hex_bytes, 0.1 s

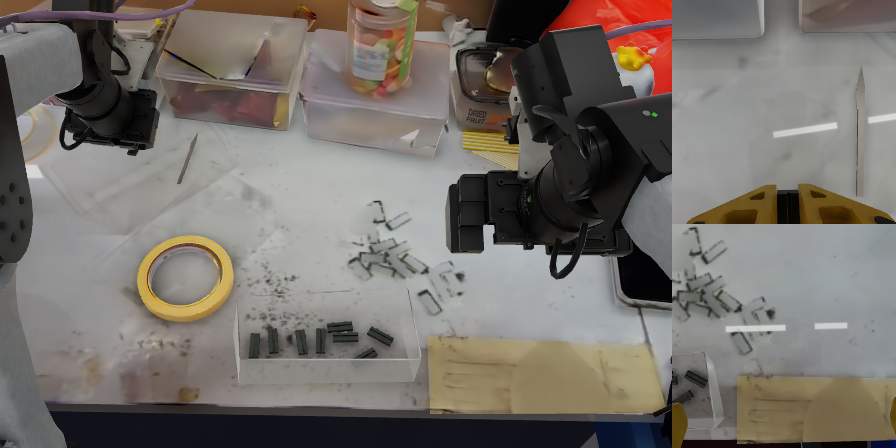R 182 523 363, 0 92 39, 100 0 1, 94. L -239 644 585, 5 91 40, 99 0 -12, 9. Camera 707, 1 82 58, 100 -2 0

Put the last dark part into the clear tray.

8027FA7FE800800800001800800800800800800FFF
